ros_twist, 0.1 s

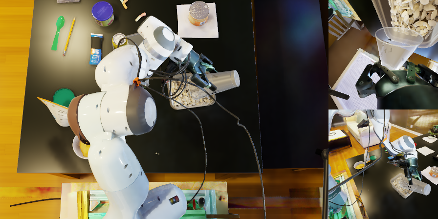R 465 -253 149, -49 -76 -42, 83 -25 -50, 76. Camera 38 -53 1416, 25 -1 -97, -1 -100 0

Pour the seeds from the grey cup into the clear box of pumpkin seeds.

twist: {linear: {x: 0.021, y: 0.001, z: 0.010}, angular: {x: 0.19, y: -0.10, z: -0.05}}
gripper: {position: 0.037}
